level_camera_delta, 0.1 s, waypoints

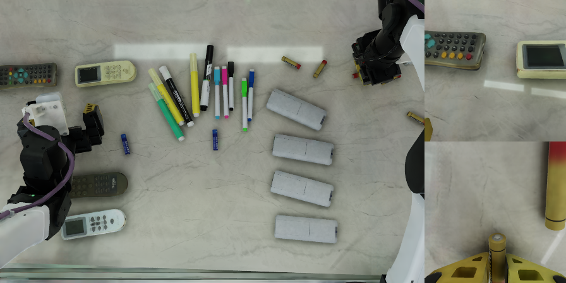R 309 835 315, 0 100 -1, 29 -1 -96, 9. L -307 797 218, -17 53 83, 98 4 17, 93. Camera 847, -1 98 20, 100 1 0

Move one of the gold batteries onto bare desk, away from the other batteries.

R499483500499500500497 L500500500
